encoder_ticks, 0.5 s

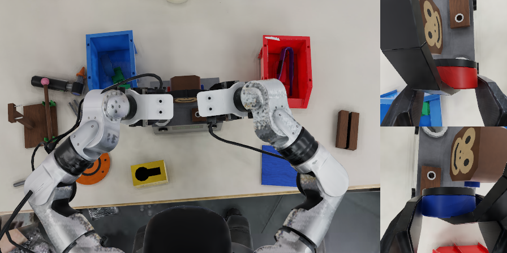R joints -85 -53 44 2 11 37 75, 344 -59 164, 23 48 -85, 94 11 32, 46. L joints -85 57 -45 -5 -12 47 -71, 338 65 166, 27 -46 -85, -95 1 -32, 46. Camera 89 -1 922, 26 0 -97, -2 -100 0
1083,1450,2553,2075,2174,2469,2900,46,1085,2695,1534,1996,1915,2583,1235,46

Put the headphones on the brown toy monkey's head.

1060,1458,2608,2136,2194,2424,2865,31,1094,2675,1527,2069,1927,2517,1239,31
